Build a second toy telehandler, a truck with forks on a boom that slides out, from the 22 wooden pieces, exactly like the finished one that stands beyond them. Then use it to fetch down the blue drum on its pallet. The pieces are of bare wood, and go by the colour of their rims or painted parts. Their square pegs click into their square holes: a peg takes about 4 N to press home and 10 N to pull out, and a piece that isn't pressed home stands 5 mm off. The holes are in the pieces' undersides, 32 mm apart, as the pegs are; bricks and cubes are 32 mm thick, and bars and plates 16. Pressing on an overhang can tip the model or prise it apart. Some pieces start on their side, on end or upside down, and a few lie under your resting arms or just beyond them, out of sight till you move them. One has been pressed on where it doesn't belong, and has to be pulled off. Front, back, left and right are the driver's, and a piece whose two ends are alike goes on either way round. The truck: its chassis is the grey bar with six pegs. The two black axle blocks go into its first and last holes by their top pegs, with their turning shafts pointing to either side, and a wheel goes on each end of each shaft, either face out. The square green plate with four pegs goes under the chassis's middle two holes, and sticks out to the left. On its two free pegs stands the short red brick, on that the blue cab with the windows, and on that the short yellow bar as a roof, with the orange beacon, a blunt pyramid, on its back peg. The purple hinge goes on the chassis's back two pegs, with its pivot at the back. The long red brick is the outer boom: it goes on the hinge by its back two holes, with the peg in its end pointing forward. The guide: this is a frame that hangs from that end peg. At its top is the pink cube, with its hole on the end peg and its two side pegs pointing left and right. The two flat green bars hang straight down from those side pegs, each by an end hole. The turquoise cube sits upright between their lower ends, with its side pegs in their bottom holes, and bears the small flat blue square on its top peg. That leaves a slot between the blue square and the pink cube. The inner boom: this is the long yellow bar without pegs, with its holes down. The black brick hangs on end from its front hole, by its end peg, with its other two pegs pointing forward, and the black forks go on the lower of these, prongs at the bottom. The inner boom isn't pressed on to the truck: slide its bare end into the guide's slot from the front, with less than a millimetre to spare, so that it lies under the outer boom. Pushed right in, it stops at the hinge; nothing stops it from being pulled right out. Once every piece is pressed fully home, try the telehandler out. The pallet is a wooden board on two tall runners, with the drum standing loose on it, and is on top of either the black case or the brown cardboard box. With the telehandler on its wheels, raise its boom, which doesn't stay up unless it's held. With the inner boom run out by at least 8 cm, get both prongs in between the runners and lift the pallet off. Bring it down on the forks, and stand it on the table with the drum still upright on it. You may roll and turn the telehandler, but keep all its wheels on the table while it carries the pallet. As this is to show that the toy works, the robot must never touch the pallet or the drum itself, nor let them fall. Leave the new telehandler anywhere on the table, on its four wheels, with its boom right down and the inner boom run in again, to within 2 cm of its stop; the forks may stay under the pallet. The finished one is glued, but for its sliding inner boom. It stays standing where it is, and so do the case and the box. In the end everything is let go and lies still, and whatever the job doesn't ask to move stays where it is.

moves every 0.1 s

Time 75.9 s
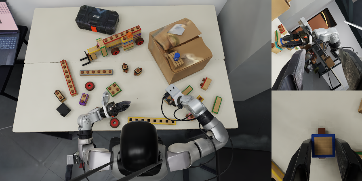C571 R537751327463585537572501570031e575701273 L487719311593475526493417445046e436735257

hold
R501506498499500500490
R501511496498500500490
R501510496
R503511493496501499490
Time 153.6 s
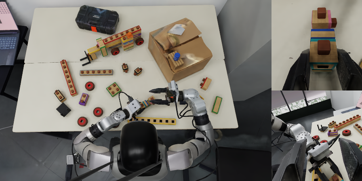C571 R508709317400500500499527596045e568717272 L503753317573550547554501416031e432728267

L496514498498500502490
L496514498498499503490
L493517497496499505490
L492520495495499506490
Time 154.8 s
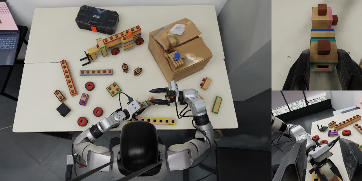C571 R508709317400500500499527596045e568717272 L503755317573550547554500416031e432729267

hold
hold
hold
L499501501500500500516
L499501500500500500516
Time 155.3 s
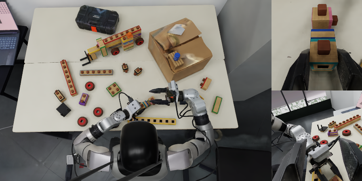C571 R508709317400500500499527596045e568717272 L503755317573550547554501416038e432729267

L499501500500499500513
hold
hold
hold
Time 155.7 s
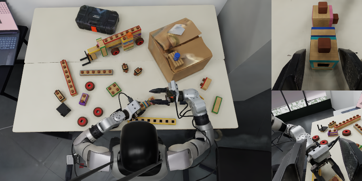C571 R508709317400500500499527596045e569717272 L502755317573550547554501416045e432729267

hold
R506503501503505495500 L501489500
R512506501507510489500 L502480500
R516508501510513486500 L502468498
R516506502511513485500 L501463497
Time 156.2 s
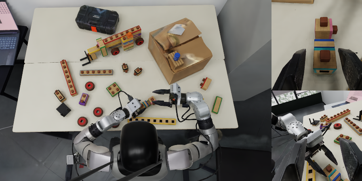C571 R512711316401509509511522597045e572716268 L503749318572549548555502416045e432728268

R517505502512512485500 L500475497
R517505502513512484500 L500490497
R518505503513512484500 L500499497
R518505503514511483500
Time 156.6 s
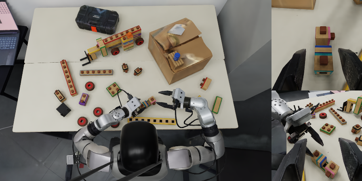C571 R519714316407527526528504596045e576712260 L502743318572550548555502416045e432727271

R519505503514511483500 L501499498
R520505503514510483500
R520504503514509483500
R520504503515509482500
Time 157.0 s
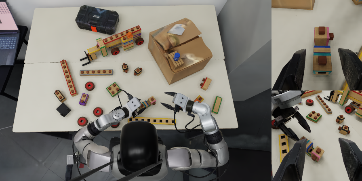C571 R525716317418539541537483591045e577710254 L503743317572550548554501416045e432727271

R521504503515508482500
R521504503515508481500
R522504503515507481500
R522504502515506481500
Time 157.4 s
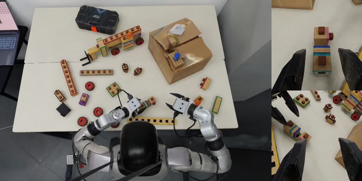C571 R532718317431548554538460583045e578708247 L503743317572550547554501416045e432727271

R522504503515505481500
R522504503515504480500
R523505502515503480510
R523505502515502480510
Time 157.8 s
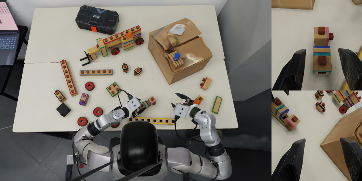C571 R538719317444551565530439573052e577708241 L503743317572550547554501416045e432727271

R523505501514501480506
R523505501513500479500
R524506501512499479500
R525507501512499479500
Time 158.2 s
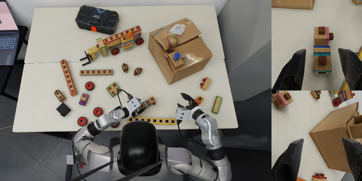C571 R544720317454552572516425564055e576708237 L503743317572550547554501416045e432727271

R525508500511498479500
R525508499511497479500
R525509499509495479500
R525510499508494478500
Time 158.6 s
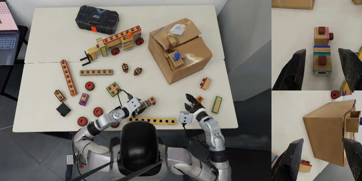C571 R553722317463551578491415551055e575708233 L503743317572550547554501416045e432727271

R526511498506494478500
R526511498506493478500
R527511498504492478500
R527512498503492479500
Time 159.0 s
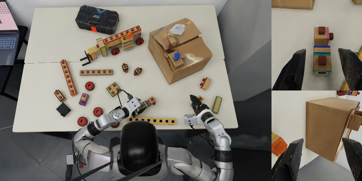C571 R560725317468553579465416542055e576706234 L503743317572550547554501416045e432727271

R528513497501492479500
R529514497499491479500
R530514497497491479500
R530515497496491479500
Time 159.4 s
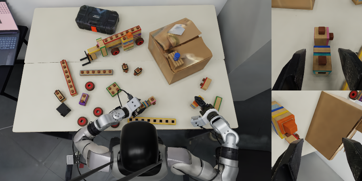C571 R567728317472558576443426536055e578703236 L503743317572550547554501416045e432727271

R531516496494491480500
R531517497493491480500
R532518496490492481500
R532521495488493482500
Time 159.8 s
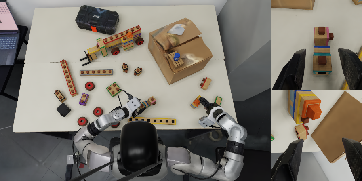C571 R577733318479570568421447531055e580697243 L503743317572550547554501416045e432727271

R534522495486494483500
R535523495485495483500
R536525495482498484500
R536527493481499485500
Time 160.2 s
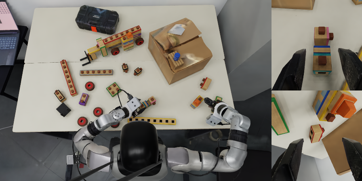C571 R585738319487581557411465529055e581690251 L503743317572550547554501416045e432727271

R535529491480502486500
R534531487480503488500
R530532482480504490500
R525525479484504492500
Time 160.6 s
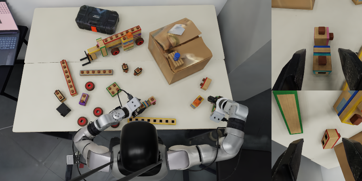C571 R593745321498591542407483533055e579691263 L503743317572550547554501416045e432727271

R522518481487504493500
R518512489490503494500
R516511493491503495500
R517511490491503495500
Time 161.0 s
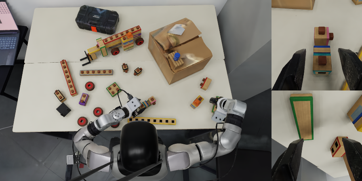C571 R596748320503594534407490536055e578693268 L503743317572550547554501416045e432727271

R517510489491503495500
R516509490492503495500
R515509491492503495500
R513508491493503496500
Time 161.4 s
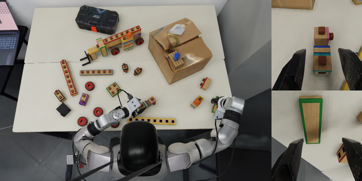C571 R599750320506596528407495538055e577694272 L503743317572550547554501416045e432727271

R511505491495502496500e498495504
R509504491497502497500e500494500
R505503494
R503503496
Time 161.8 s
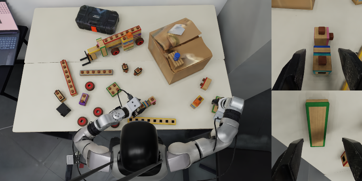C571 R600752318508597525408498538055e576693272 L503743317572550547554501416045e432727271

R504500497
R505500497
R504500497
R503500498
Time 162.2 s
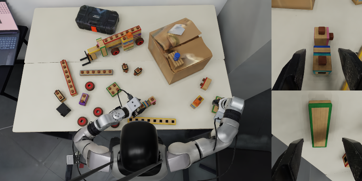C571 R601752318509597524408499539055e576692272 L503743317572550547554501416045e432727271

hold
hold
hold
hold
R501507502
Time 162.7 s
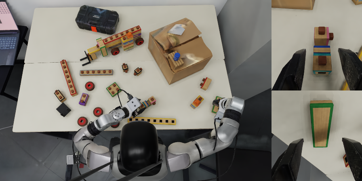C571 R601752318509597524408499539055e576693273 L503743317572550547554501416045e432727271

R502515504
R503520504
R504519503
R505515502
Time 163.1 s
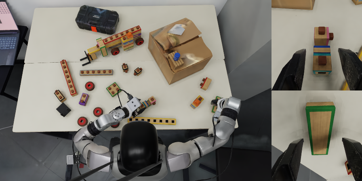C571 R602758319508596525408498540055e575696275 L503743317572550547554501416045e432727271

R504512502
R504509500
R503508499
R501505499499499499460e497497505
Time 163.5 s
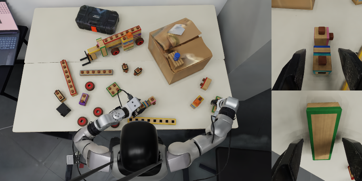C571 R603761320509596525408499540048e573697277 L503743317572550547554501416045e432727271

R500503500499499499460e498496504
R498502500499500501460
R499504497499500501470
R500504497499500500470
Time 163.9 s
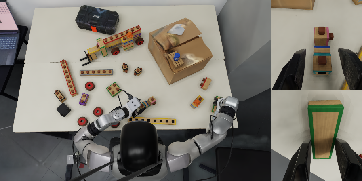C571 R603760321509596526408498539031e573696278 L503743317572550547554501416045e432726271

R498504497499500500470
R499497497 L486497504
R498491497 L472494508
R497485498 L463490511
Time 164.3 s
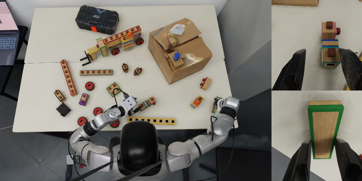C571 R603759319510597524408500539031e574695277 L496742319571551548554502416045e428723269

R497487501 L477491507
R488483501500501501490 L476491509
R480477501500503501490 L471491510
R472471503501503502490 L461491513
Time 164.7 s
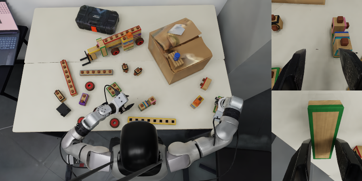C571 R602753318513596523409502542031e576691274 L487740321572551547554502416045e422719266

R475481505501501504490 L473492509
R473481505501501503490 L472492510
R471478503501503502490 L468491512
R463473505502504503490 L459490515
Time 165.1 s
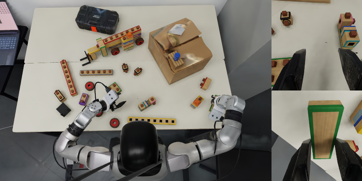C571 R594745318514597521411503546031e577688269 L476737324573550546553500415045e418713262

R470480506502503504490 L470492512
R469481506502503504490 L483496507
R468479504502505502490 L493498504
R461475504502505503490 L495499503
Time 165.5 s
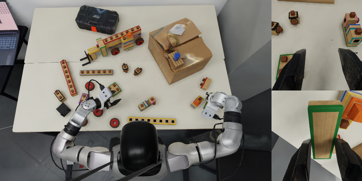C571 R584737319515596522414502550031e578684266 L471735326574549546553499415045e417711261

R457478503501506503490 L495500503
R457479504501506503490 L495500503
R458480503501507503490 L495500503
R457483502501507502490 L496500502
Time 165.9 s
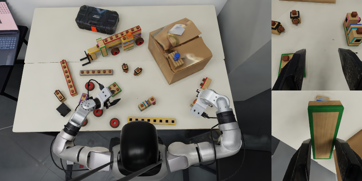C571 R571730319516596521418502557031e578682266 L470735326573550547554500416045e417711261

R456485502501508502490 L498500501
R455485503502507502490
R456488503502508502490
R456491503501508502490e492502523
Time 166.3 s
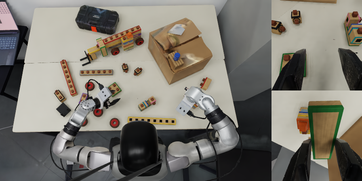C571 R556726320517596521423500563031e576684271 L470735327573550547554500416045e417711261

R456493503501508502490e488493525
R459500500499509501490
R460509496497509501490
R460511497497509500490
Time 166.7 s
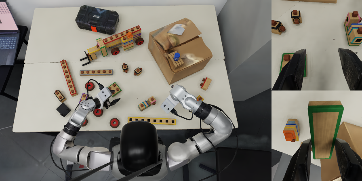C571 R542725321518596520428499569031e572682280 L470735327573550547554500416045e417711261

R461511499499509500490
R462514500499510500490
R463514501500510500490
R463514503502509500490
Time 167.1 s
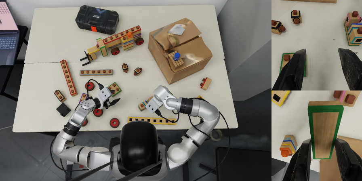C571 R526731319520597514435502576031e560681292 L470735327573550547555500416045e417711261

R465515505503509500490
R467514507504508501490e464500519
R477507508504506501490e473494511
R483508505502505501490
